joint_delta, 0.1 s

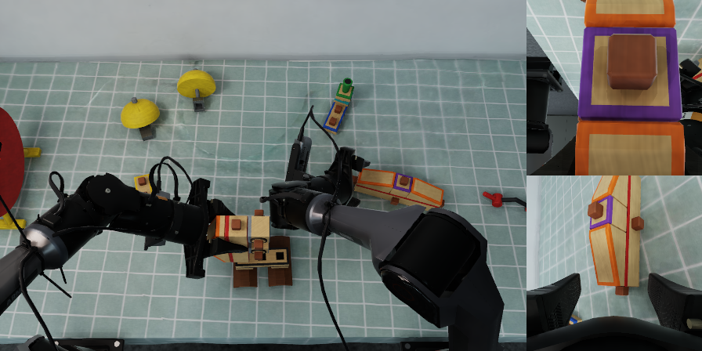R joints 48 117 -64 -54 68 16, 330 -174 55, 43 -62 -65, -74 17 -65, 69. L joints -26 78 -42 -64 52 -76, 190 40 167, -1 -77 -64, 100 0 0, 31. Camera -7 -3 852, 40 0 -92, 1 -100 0

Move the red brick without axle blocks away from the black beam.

R499497492508508495501 L500500500500500500469
